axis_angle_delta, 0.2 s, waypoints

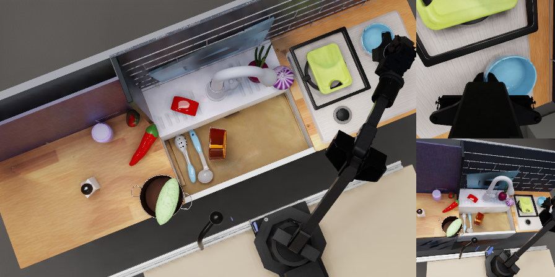R 321 -359 35, 20 -6 -98, 94 -27 21, 6. Camera 189 117 1278, 8 -2 -100, -37 -93 -1

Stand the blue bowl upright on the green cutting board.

position: 0.0 -0.2 1.3; rotation: 0.30 0.74 0.61 1.0; gripper: 0.0
